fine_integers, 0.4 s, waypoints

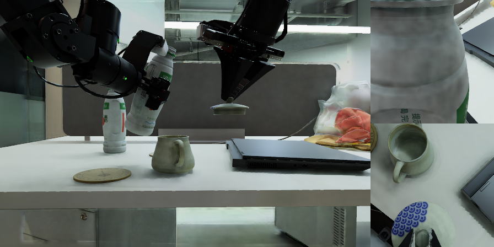R 334 -72 145, 39 31 -86, 63 -78 0, 13. L 468 80 159, 92 -36 -18, -40 -83 -39, 66. Camera -53 -13 108, 100 4 -3, 4 -100 0
33417,-7210,14489,-27161,-9558,-7351,1300,46765,8012,15861,-22165,9112,-20034,6646

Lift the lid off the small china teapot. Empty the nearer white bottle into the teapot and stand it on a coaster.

33414,-7212,14491,-27159,-9554,-7360,0,57122,6289,13973,-25376,5807,-22157,2533
